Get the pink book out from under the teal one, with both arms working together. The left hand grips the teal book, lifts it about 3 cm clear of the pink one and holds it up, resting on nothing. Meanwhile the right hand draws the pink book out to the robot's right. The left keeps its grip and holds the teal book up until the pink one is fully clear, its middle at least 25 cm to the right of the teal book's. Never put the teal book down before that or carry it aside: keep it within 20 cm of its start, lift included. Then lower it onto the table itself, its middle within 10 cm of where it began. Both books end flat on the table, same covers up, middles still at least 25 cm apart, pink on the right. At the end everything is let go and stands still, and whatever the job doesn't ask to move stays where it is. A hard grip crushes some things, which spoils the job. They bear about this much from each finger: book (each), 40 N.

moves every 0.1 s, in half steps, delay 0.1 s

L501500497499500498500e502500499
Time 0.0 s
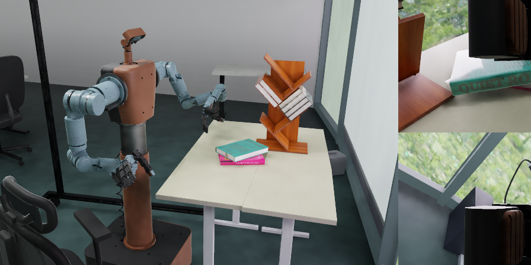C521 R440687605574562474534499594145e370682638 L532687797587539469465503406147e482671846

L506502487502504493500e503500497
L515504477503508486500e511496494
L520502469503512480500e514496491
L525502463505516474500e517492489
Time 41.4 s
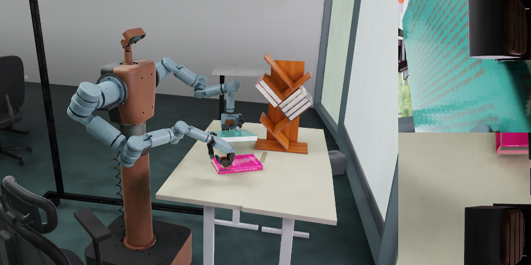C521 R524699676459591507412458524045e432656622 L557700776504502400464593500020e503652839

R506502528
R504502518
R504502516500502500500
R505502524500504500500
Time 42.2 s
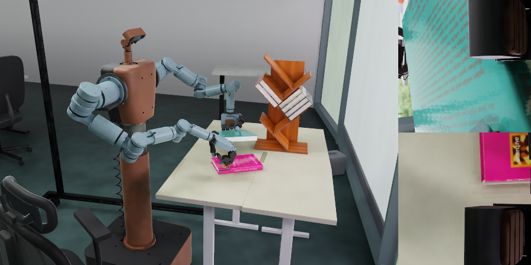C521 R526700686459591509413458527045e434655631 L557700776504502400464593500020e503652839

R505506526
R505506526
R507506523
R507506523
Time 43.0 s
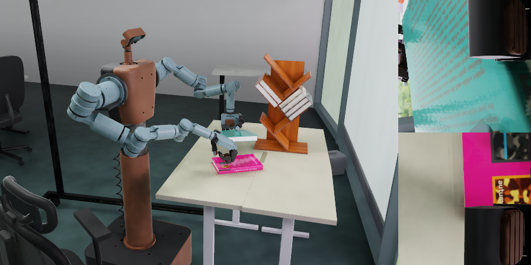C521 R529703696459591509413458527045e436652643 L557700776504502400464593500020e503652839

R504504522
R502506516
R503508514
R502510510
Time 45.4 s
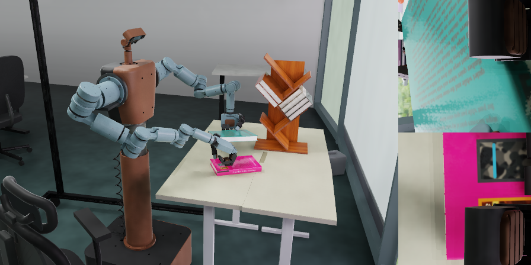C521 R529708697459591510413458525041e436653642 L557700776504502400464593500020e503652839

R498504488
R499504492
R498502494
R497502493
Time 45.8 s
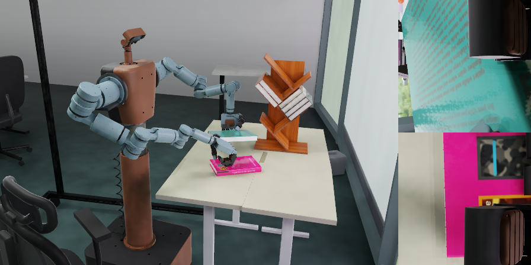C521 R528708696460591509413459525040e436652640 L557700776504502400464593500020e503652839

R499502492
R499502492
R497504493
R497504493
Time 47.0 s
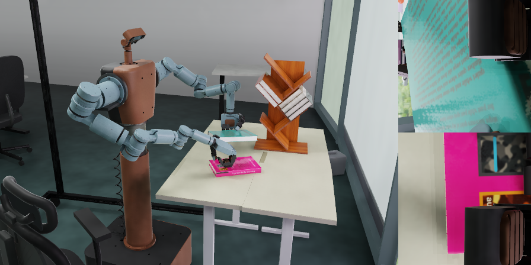C521 R528708693460591509413459525040e436653637 L557700776504502400464593500020e503652839

R499504498
hold
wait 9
R497502493
R498502488
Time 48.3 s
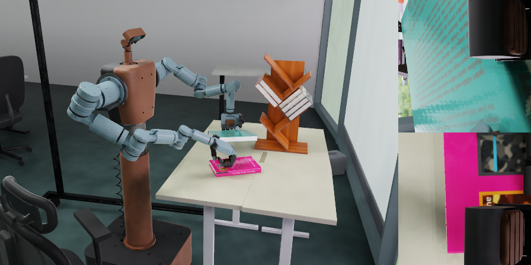C521 R528708693460591509413459525040e436653636 L557700776504502400464593500020e503652839

R496502484
R496502482
R494504479
R493504477
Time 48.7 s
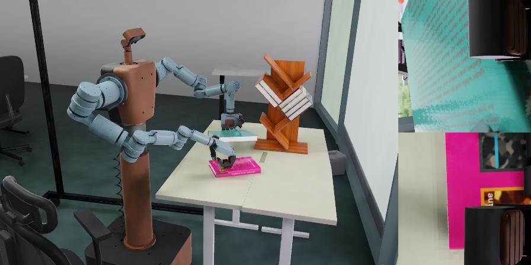C521 R527708690460591509413459525041e435654633 L557700776504502400464593500020e503652839

R495502474
R495502474
R493504475
R493504477e489512487
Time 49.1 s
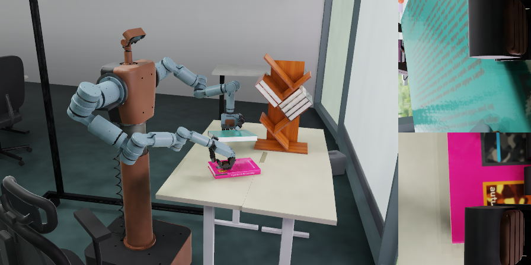C521 R526708685460591510413459525041e434655629 L557700776504502400464593500020e503652839

R495502476e489512487
R493502477
R493504475
R493504475
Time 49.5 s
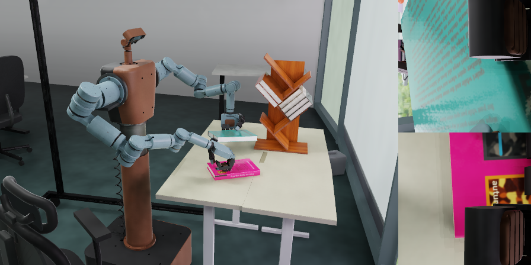C521 R524708680460591510413459525041e432657625 L557700776504502400464593500020e503652839

R495502474
R495504474
R493504477
R493502477
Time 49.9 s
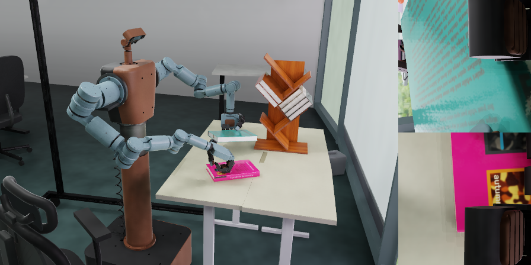C521 R523708676460591510413459525041e430657621 L557700776504502400464593500020e503652839

R493502475
R493504475
R495504474
R495502474
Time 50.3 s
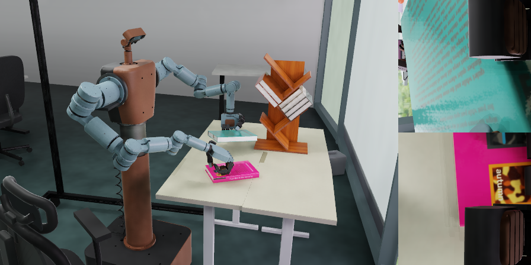C521 R522708672460591510413459525041e429658617 L557700776504502400464593500020e503652839

R493504475
R493504475
R493500477
R496498478
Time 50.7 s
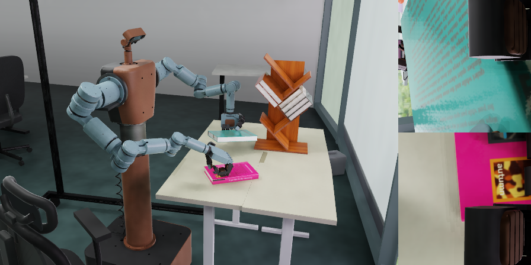C521 R521708667460591510413459525041e427657613 L557700776504502400464593500020e503652839

R497490486
R499480492
R500476496
R499476496
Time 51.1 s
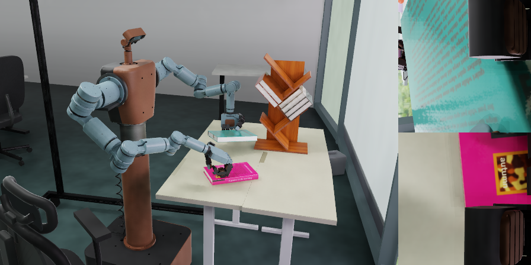C521 R520706664459591509413458526043e427656610 L557700776504502400464593500020e503652839

R499476496
R500476496
R501474497e500500500
R499476498e500502500
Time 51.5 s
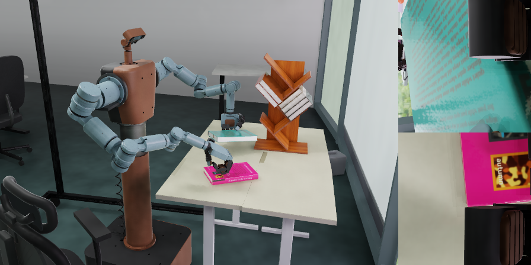C521 R520701662459591508413458527044e427654608 L557700776504502400464593500020e503652839

R498486501
hold
hold
hold
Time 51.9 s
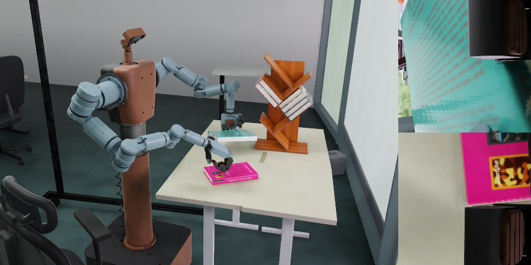C521 R520698662459591509413458526044e427654608 L557700776504502400464593500020e504652838

hold
R497498499500502500507 L499506492508500499500
R497494499500502500507 L499510481515500499500
R497492499500500500509 L499510475515502499500
R495492498500500500507 L499510475515502499500
R495492498500500500509 L499508475515500499500
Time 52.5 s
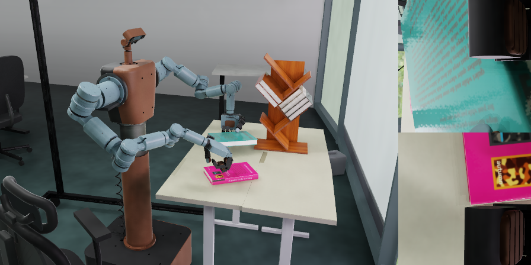C521 R519697662459591509413458527055e427654608 L557703772504514401464593511020e505651832

R497492497500500500507 L498508473516500498500
R497492497500500500509e495510504 L498510473516502498500
R497494497500500500507e493512505 L498510473515502499500
R496494501502500499509 L498510473514500497500
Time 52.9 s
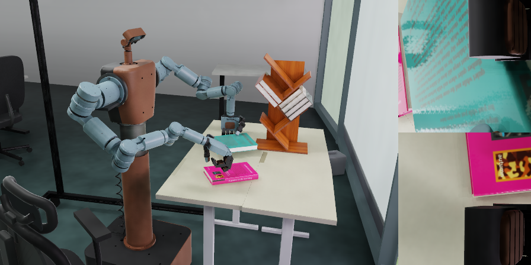C521 R518695660459591508413458528065e427654607 L557705768504524403465591522020e507650824

R496492500500500500507 L499510475516500498500
R495492498500500500509 L499504485508502499516
R495492498500500500508 L500498494500502500516
R497494497500500500510 L501498502504500500522
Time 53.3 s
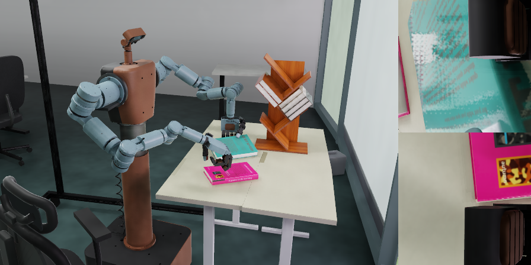C521 R517694661459591509413458527078e426655607 L556706763504532405466589529029e508648816

R497492497500500500507 L499494503506500500518
R497492497500500500509 L500486500506500498529
R497492499500500500507e495508504 L502482499506500498523
R495494498500500500509e494510507 L500482496506500500530
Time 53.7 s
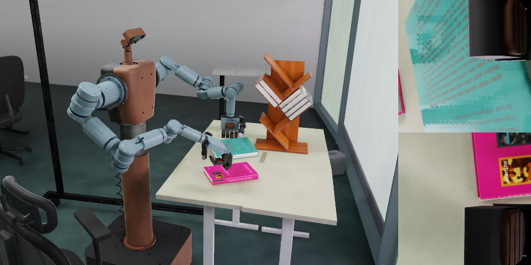C521 R517692660459591508413458527088e426654606 L556704764504536407466588533061e509647815

R494492500502500499507 L498484490506500500523
R496494500500500500509 L499480485506500500530
R497494499500500500508 L501476485506500500524
R499496498 L500482487504500499510
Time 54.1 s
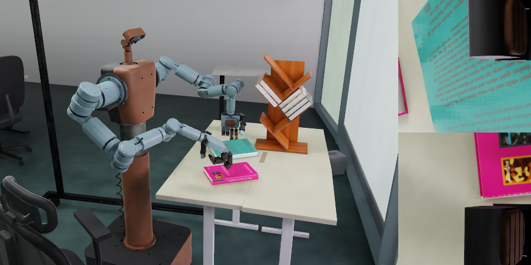C521 R515691660459591509413458527100e425655606 L556700762504541409466586537103e510643810

R497496497500500500507 L498484484504500499521
R495494498500500500507 L499484479506500500519
R497494499 L498488484504500499508
R497494499500500500507 L498492484504502499516
